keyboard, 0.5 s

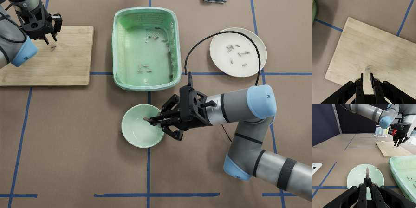R 5 717 212, -82 57 1, 1 0 100, 11. L -357 752 518, 0 100 0, -92 0 -38, 25. Camera 796, 1 94 35, 100 -1 0

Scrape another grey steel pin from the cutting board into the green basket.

R> x11 L> f6 s1 e1 x2
